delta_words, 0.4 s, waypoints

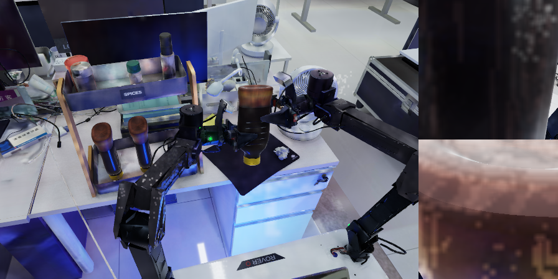R 138 498 632, -97 5 -22, -19 33 92, 88. L 119 559 616, 98 5 18, 19 -39 -90, 56. Camera 867, 0 69 73, 100 0 0

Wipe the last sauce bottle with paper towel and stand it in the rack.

R right 57 down 7 away 17 tipnear 1 cw 7 tipright 2 close 1 L left 1 tipaway 1 close 41
